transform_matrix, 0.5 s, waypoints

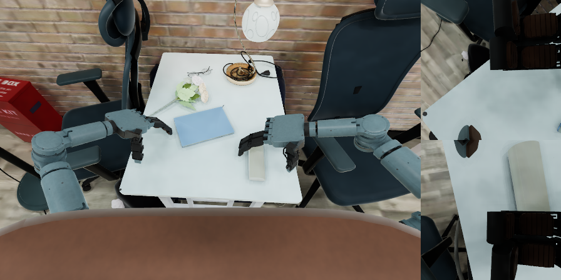R 392 -216 48, -23 -27 -93, -62 -70 36, 145, tips -79 -42 124, -126 -204 91, -102 -219 84, -14 -81 61, 5 -92 53. L 438 227 43, -37 17 -91, 87 -27 -41, 145, tips -82 47 121, -117 209 89, -91 220 85, -12 82 61, 8 92 53. Base. Head 0 56. Camera 61 -2 640, 57 0 -83, 0 -100 0
right matrix: 0.751 -0.617 -0.233 0.392 -0.660 -0.702 -0.268 -0.216 0.002 0.356 -0.935 0.048; gripper: 0.145; thumb: -0.079 -0.042 0.124; index: -0.126 -0.204 0.091; middle: -0.102 -0.219 0.084; ring: -0.014 -0.081 0.061; little: 0.005 -0.092 0.053
left matrix: 0.318 0.872 -0.373 0.438 0.947 -0.271 0.173 0.227 0.050 -0.409 -0.911 0.043; gripper: 0.145; thumb: -0.082 0.047 0.121; index: -0.117 0.209 0.089; middle: -0.091 0.220 0.085; ring: -0.012 0.082 0.061; little: 0.008 0.092 0.053
base: 0.000 0.000 0.000
head: 0.000 0.976

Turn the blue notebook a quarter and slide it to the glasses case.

right matrix: 0.478 -0.809 -0.341 0.519 -0.877 -0.417 -0.241 -0.199 0.053 0.415 -0.908 0.054; thumb: -0.079 -0.043 0.124; index: -0.125 -0.204 0.091; middle: -0.101 -0.218 0.085; ring: -0.014 -0.081 0.062
left matrix: 0.315 0.873 -0.373 0.438 0.948 -0.267 0.175 0.227 0.053 -0.409 -0.911 0.043; gripper: 0.147; thumb: -0.081 0.047 0.121; index: -0.118 0.209 0.088; middle: -0.092 0.221 0.083
base: 0.000 0.000 0.001
head: 0.000 0.973
